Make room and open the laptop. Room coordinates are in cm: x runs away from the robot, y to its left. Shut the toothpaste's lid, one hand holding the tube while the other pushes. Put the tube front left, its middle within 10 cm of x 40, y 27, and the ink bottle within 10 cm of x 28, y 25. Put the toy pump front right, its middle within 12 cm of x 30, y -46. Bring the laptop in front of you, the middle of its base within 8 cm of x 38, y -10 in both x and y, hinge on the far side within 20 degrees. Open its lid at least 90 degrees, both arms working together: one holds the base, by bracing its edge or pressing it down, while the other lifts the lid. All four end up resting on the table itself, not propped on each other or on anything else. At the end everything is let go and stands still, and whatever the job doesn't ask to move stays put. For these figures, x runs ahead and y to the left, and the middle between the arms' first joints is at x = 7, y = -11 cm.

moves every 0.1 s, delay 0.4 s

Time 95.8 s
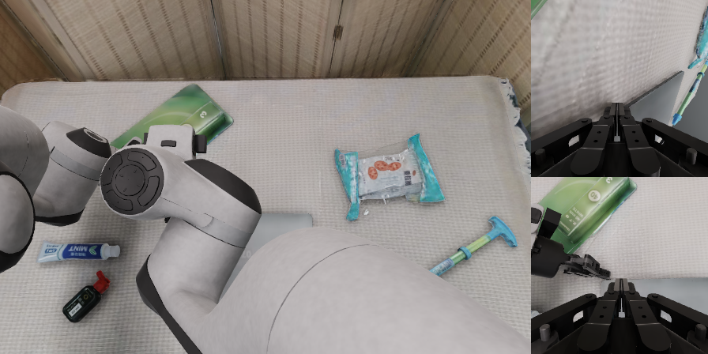C565 R459664320496593535600506497001e534551225 L448710325574563477566425507001e418573271

R507522508495500494499 L500503515
R507522508495499493499 L499503518
R508523506496500494499 L496502519500497502499
R507524505496500494499 L494502521501497502499
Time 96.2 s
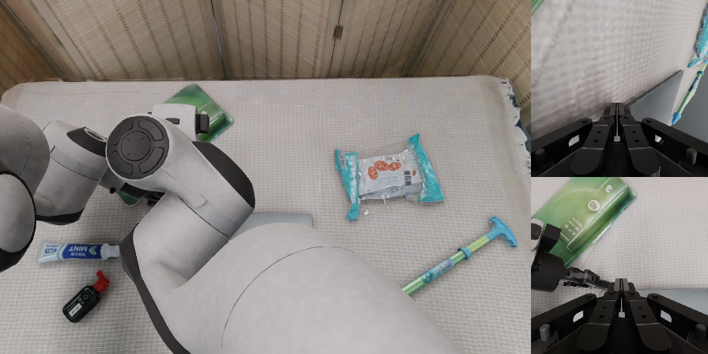C565 R460664327495594534600506498001e527553225 L448710325575562476565424507001e418573272

R507525505495500494499 L493501522501497503499
R507525506495499494499 L493501522502497503499
R507524505495499494499 L493501521502497503499
R507524502496499494499 L493501518502497502499
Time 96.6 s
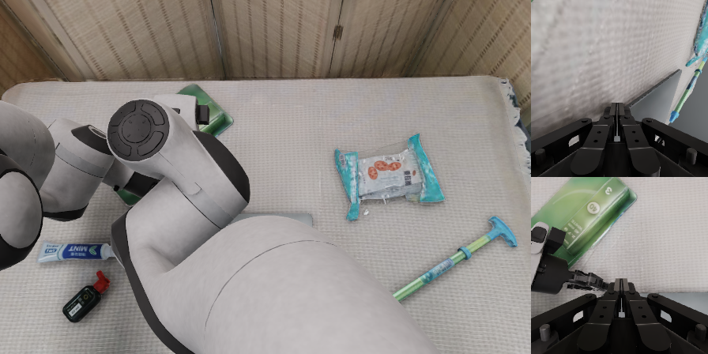C565 R460664329496595532600505498001e525554225 L450710326575561474564424507001e418575273

R507524499496500495499 L493501516502497502499
R506524497496500495499 L493501515502497502499
R506524496496500495499 L493501515502497503499
R506524496496499495499 L493501515502497503499
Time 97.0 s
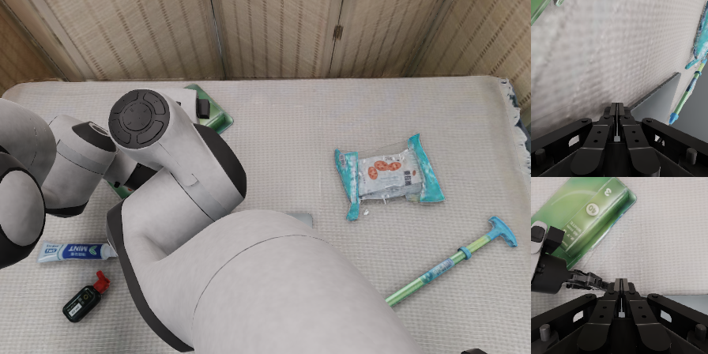C565 R460664332496595531600504498001e523555226 L450710328575561474564424507001e418576274

R506524497497500495499 L493501515502497503499
R507524497497500495499 L493501515502497503499
R507524497497500495499 L493501515502497503499
R507524497497500496499 L493501514502497502499
R507524497497500496499 L494502510501498502499
R507524497497500496499 L496503505
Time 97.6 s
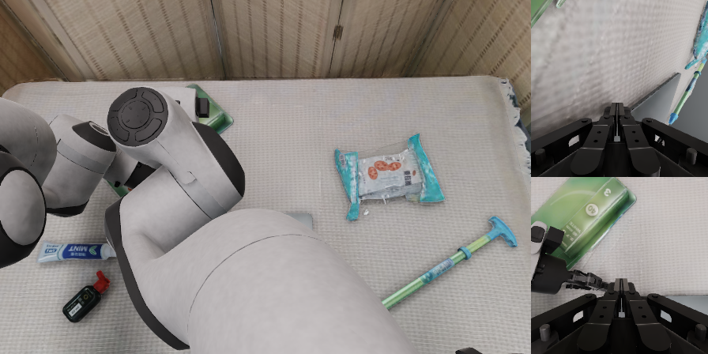C565 R460664332497595530600504498001e522555226 L450710328575561474564424508001e418576274

R507524497497500496499 L498503503
R507524497497500496499 L499503502
R507522497497500496499 L499502502
R505518498498500496499 L499502502
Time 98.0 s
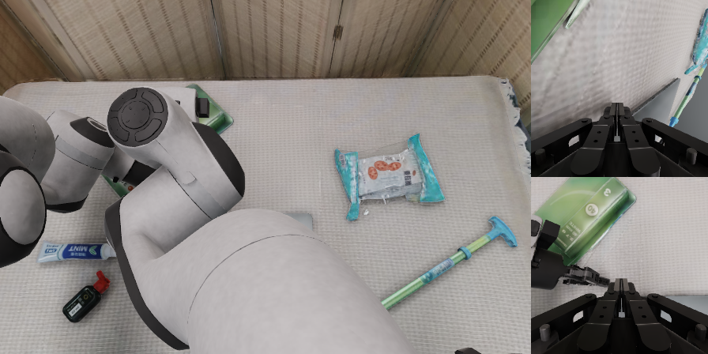C565 R460664332497595530600504498001e522555226 L449710331575562476565425508001e418576274

R503511499 L499502502
R501504499 L499502501
L499502501
L499501501
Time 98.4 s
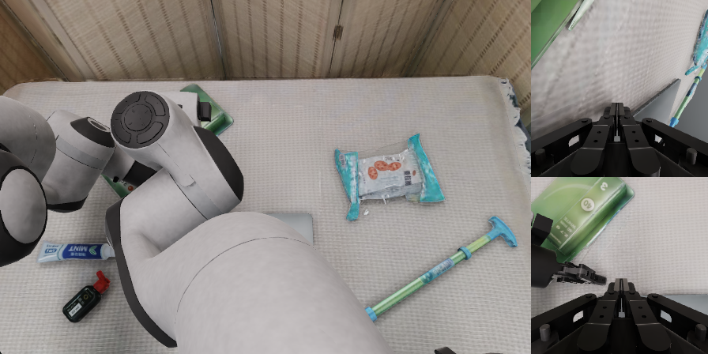C565 R461668332499596529600501498001e519557226 L449710331575562476565425508001e418576274

L499501501
L499501501
L499501501
L499501501
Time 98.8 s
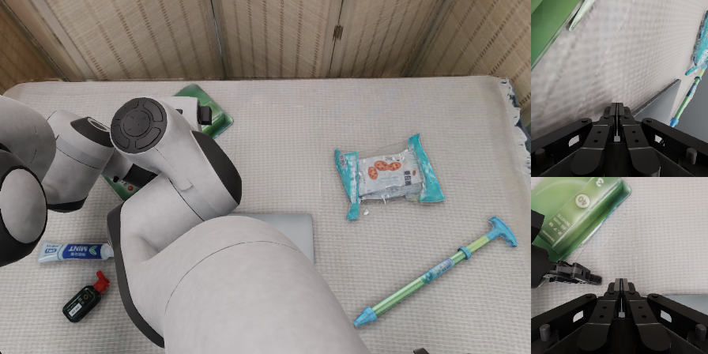C565 R462670332501596529600499498001e517557226 L449710331575562476565425508001e418576274

hold
hold
hold
hold
R499498497e503498499
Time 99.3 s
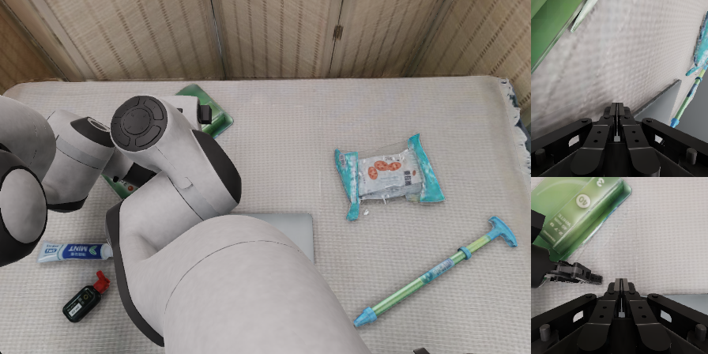C565 R461670332501596528600500498001e517557226 L448710332574562476566425508001e418576274

R498493491500500501499e510495497
R496488481500501503499e521490494
R494483468499502504499e535484492
R493484452497503506499e552480494
R494492436494503507499e566478502
R496507422491502507499e576480515
R499525410487501507499e580486530
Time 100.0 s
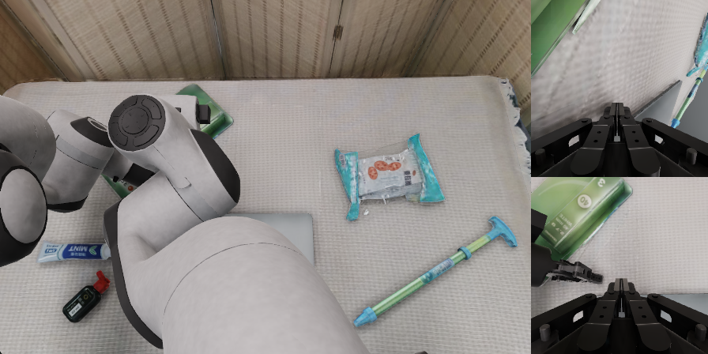C565 R461669331501596528600500498001e518557225 L448711332574563477566425508001e418576274

R500540401483500506499e577494544
R502554393481498504499e570503557
R500549411483498504499e553506552
R501557406481497502499e542513559
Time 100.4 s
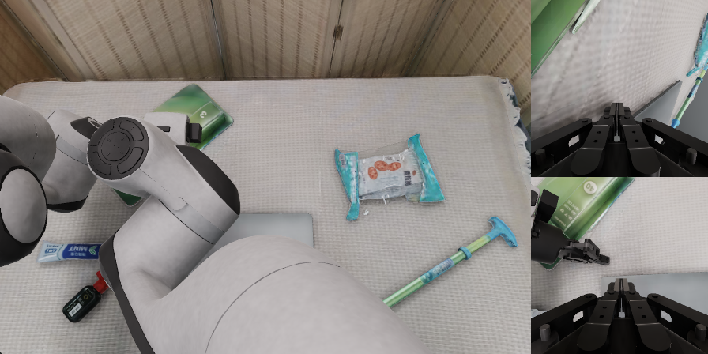C565 R458666318499596526600503495001e529553224 L448711332574563477566425508001e418576274

R503556409482496500499e531519560
R505556410483496499499e523522560
R506551415485496498499e516523556
R504539432488497499499e512521546
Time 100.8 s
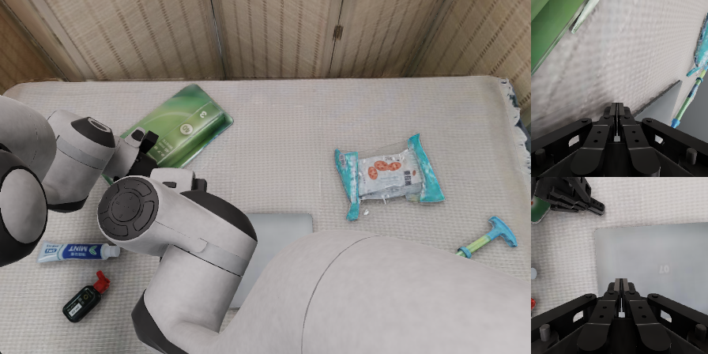C565 R459676294498599514600503495001e543552232 L448711332574563477566425508001e418576274

R502525455492498500499e509516534
R499515474495499501499
R499509484497500501499
R499508487
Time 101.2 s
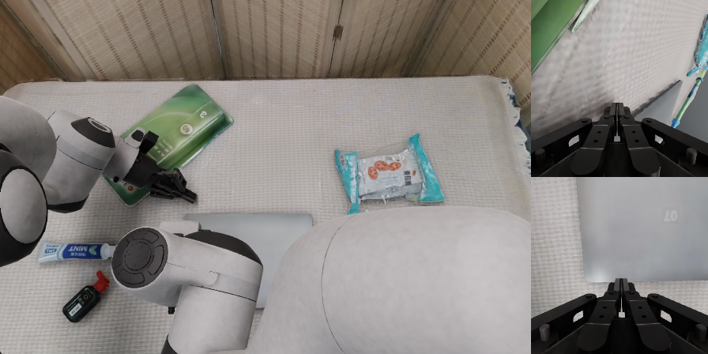C565 R461690273500600501600500499001e548555243 L448711332574563477566425508001e418576274

R498507487
R498507487
R498507487
R498507487
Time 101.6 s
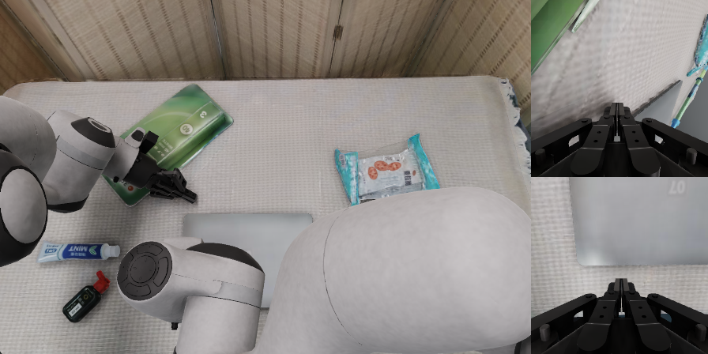C565 R461694267501600496600499499001e549557248 L448711332574563477566425508001e418576274

R498507487
R498506487
R499505490
R499503494
R500501498
hold
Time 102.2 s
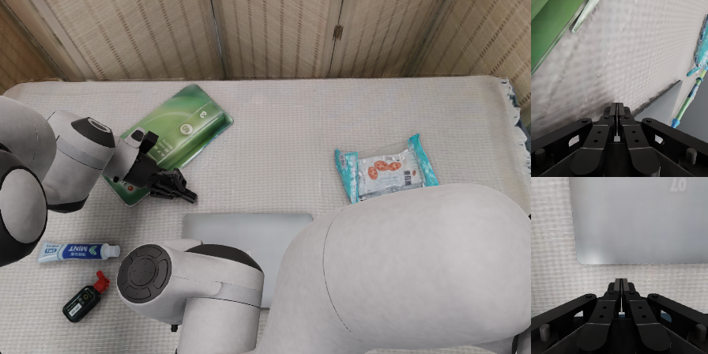C565 R461694266501600496600499499001e549557249 L448711332574563477566425508001e418576274

hold
hold
R500512499 L499500498
R500523497 L499500496
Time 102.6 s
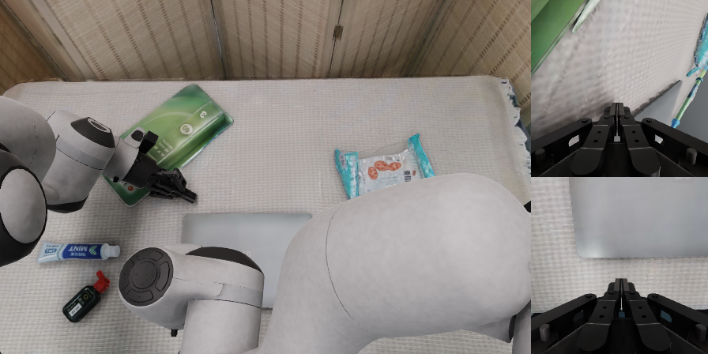C565 R461695264500600494600500499001e550559252 L448711332574563477566425508001e418576274

R499522496500499501499 L499500496
R496523495 L499499495501499500499
R495520497 L498499494
R494520499 L499498494
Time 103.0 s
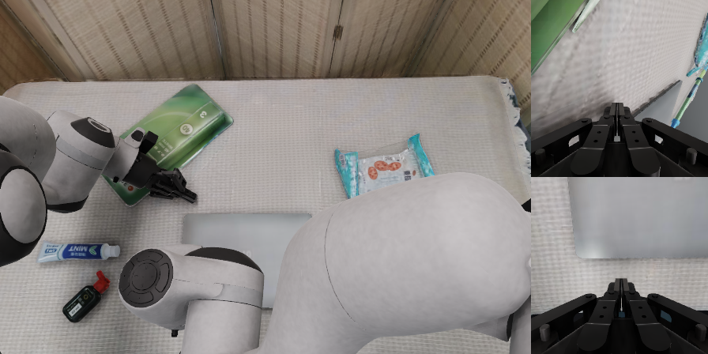C565 R461697264501600495600499500001e549559252 L448711332574563477566425508001e418576274

R494514500 L499497495
R492511502 L500497495
R491508504 L500497495502499499499
R490507506501501503499 L500497495
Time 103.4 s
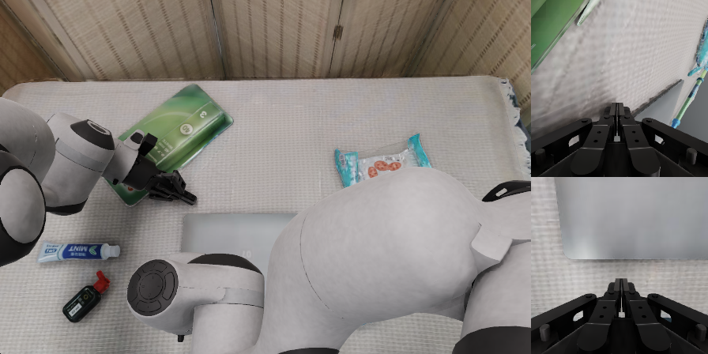C565 R462704262502600495600498501001e545561256 L448711330574563477566425509001e418576274

R490506506501501503499 L500497496
R490505508501501503499 L500497495
R490504509501500503499 L500497495
R490504511501500503499 L500497495502499499499
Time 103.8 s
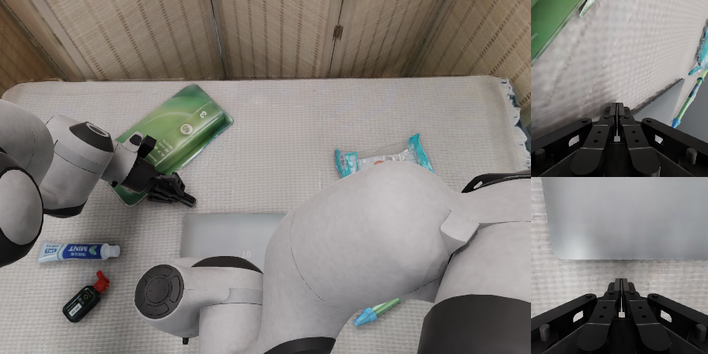C565 R463709261502600494600498501001e542564259 L448711329574563477566426510001e418576274

R490501510501500503499 L500497496
R489499508501501503499 L500497498
R489497506501501504499 L501497499
R490496506501501503499 L501497500
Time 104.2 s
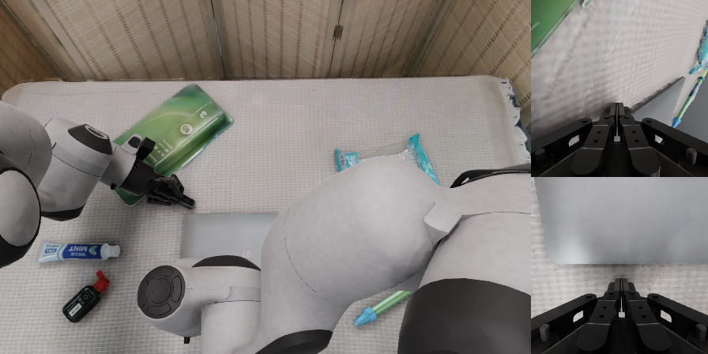C565 R463712261503600494600497501001e541565260 L447711328574563477566426510001e417575273

R490496506501500503499 L501497500
R491496506501500503499 L501497501
R491496506501500503499 L501497501
R491496506501500503499 L501497500
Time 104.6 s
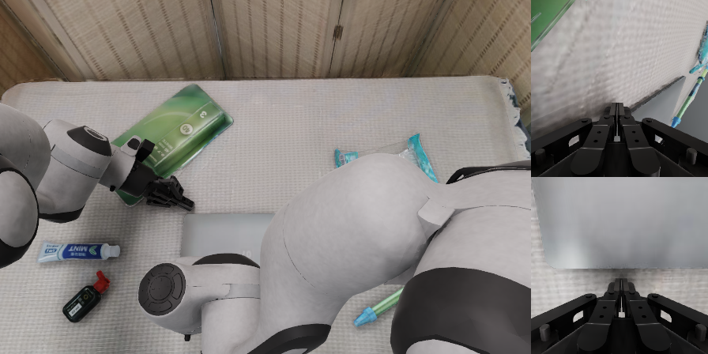C565 R463713262503600494600497501001e540566262 L447711327574563477566426511001e417575273

R491496506501500503499 L501497500
R491496506501500503499 L500498500
R492497506501500503499 L500498501
R494498504 L500498501
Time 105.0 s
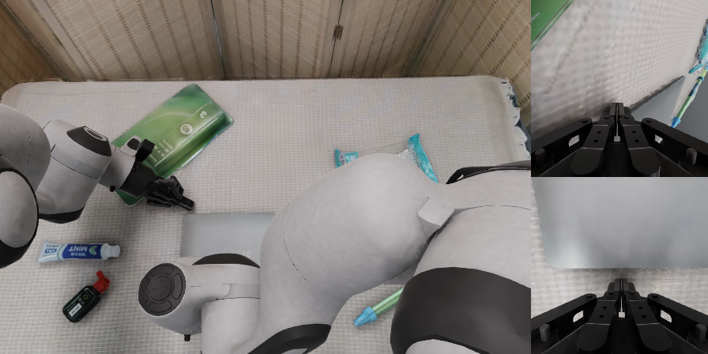C565 R463713262503600494600497501001e540566262 L447711327575563477566426511001e417574273

R497499502 L500498501
L500498501
L501498501
hold
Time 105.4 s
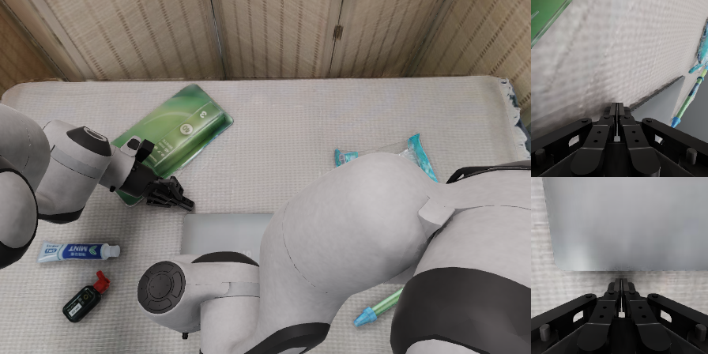C565 R461712263501600494600499500001e540566262 L447711327575563478566426511001e417574273

hold
hold
hold
R500500504 L500500498
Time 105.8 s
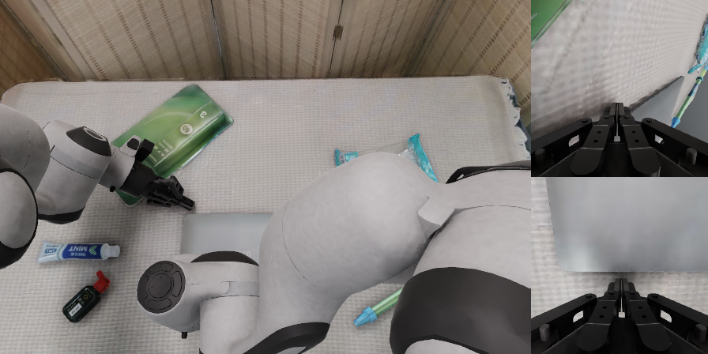C565 R461712263500600494600500501001e540566262 L447711327575563478566425510001e417574272

R500500507 L500500497
R500500508 L500500495
R500500508 L500500495
R500500508 L499500495
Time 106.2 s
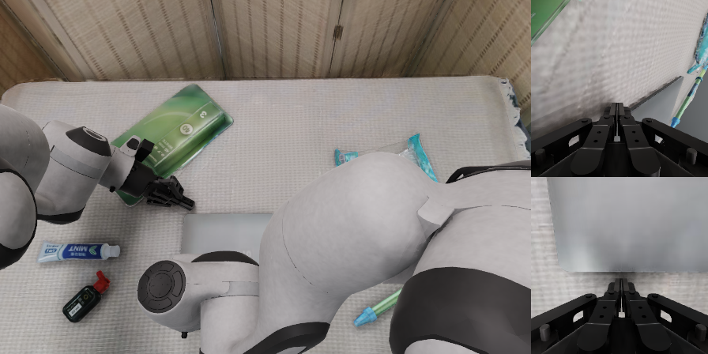C565 R461712264500600495600500501001e540566262 L447711327575563479565425510001e417574272

R501500507 L499499495
R501500508 L499499495
R501500510 L499499495
R501500513 L499499493
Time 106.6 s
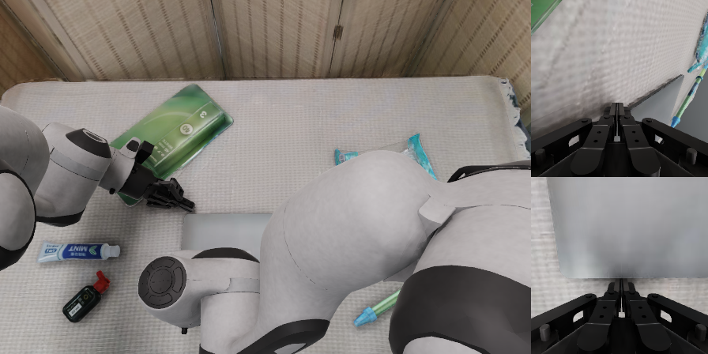C565 R460712266500600495600500499001e540567262 L447711326575563479565425510001e417574272

R501500516 L499500491
R501500519 L499500490
R501500521 L499500489
R502496522 L499500489
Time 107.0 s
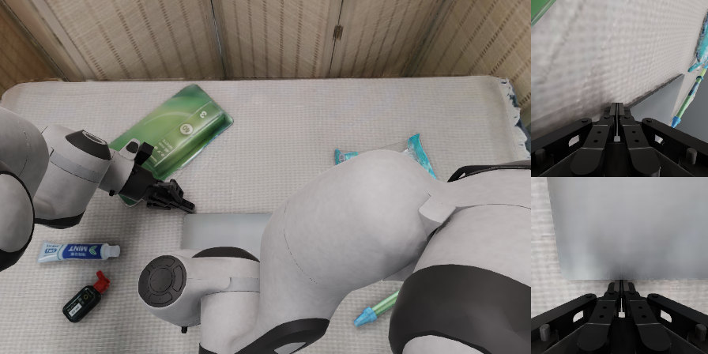C565 R460712266499600495600501499001e540567262 L447711325575563479565425510001e417573271

R502492522 L499500489
R502487523501500499499 L500500489
R502483523502500499499 L500500489
R502476523506500499499 L500500489
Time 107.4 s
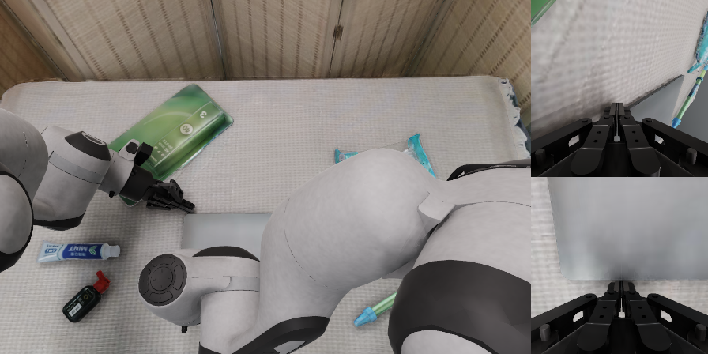C565 R460712266499600495600501500001e541567263 L447711325575563481565425509001e418573271

R502471524509500499499 L500500489
R502466524512500499499 L500500489
R503464524515500499499 L500500489
R504465524515501499499 L500500489
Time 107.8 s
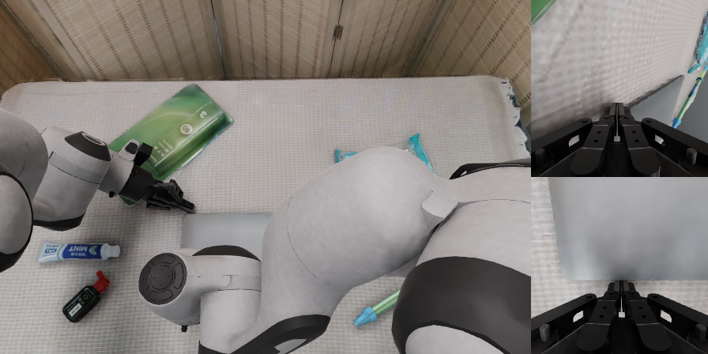C565 R460711266499600494600501500001e541567263 L447711325575563481565425509001e418573271

R505466525515502499499 L500500490
R505469525513502499499 L501500490
R505472525511502499499 L501500490
R505474525510502499499 L501500490
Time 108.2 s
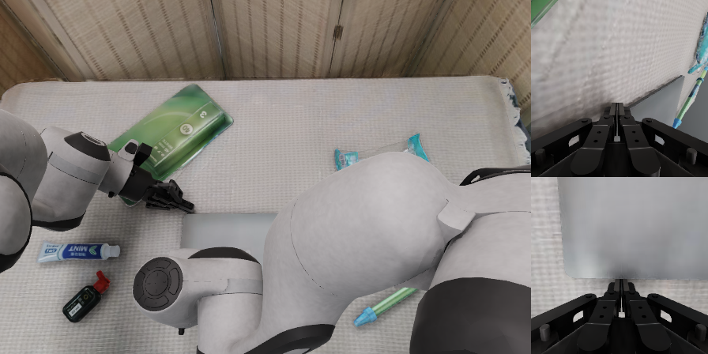C565 R459707266499600498600501502001e542564259 L447711325575563481566425509001e418572271

R505475524510502500499 L501500490
R505476524510502500499 L501500491
R505479524509501500499 L501500491
R505483523508501499499 L501500491
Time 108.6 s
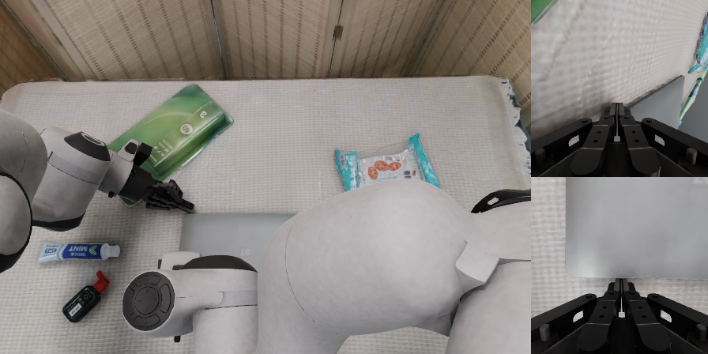C565 R459702267499600505600500502001e542559252 L447711325575563481566425509001e418572271

R505486522507501499499 L501500491
R505487522506501499499 L501500491
R505488522505501499499 L501500491
R505488522505501499499 L501500491
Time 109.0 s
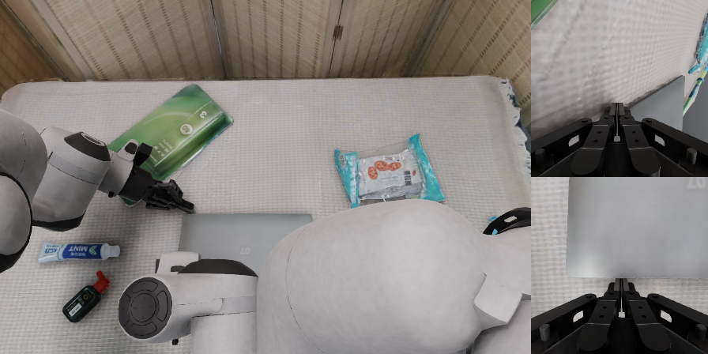C565 R459699267499600508600501501001e542557247 L447711325575563481566425509001e418572271

R505488521506501499499 L501500491
R505488521506501499499 L501500491
R505488521506501499499 L501500491
R505488521506501499499 L501500491
R505488521506501499499 L501500491
R505488521506501499499 L501500491
R505488521506501499499 L501500491
R505488521506501499499 L501500491
R500500500500500500499 L500500500500500500499
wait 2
R502500501
R503499501
R503499501e502500500
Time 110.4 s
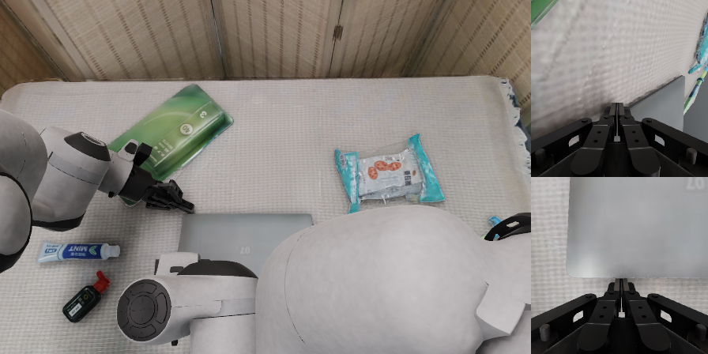C565 R459699267499600509600501501001e542557246 L447711325575563481566425509001e418572271

R503498504501501498499 L500500499499501500499
R503497506502501497499e496497492 L501500498498502499499
R503497508504501497499e494496489 L501500497498502499499
R503497511506501497499 L501500495498502499499
